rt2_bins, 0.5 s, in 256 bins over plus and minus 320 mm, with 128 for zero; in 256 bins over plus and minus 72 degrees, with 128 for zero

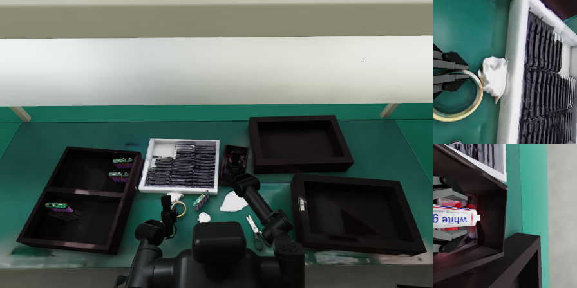R 662 -115 72, 84 -9 -53, -10 -99 0, 52. L 377 249 28, 64 6 -76, 8 -100 -1, 9. Camera -94 1 1337, 57 0 -82, -1 -100 0

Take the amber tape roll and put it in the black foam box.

0 124 129 151 128 128 128 130 128 125 155 128 128 124 255
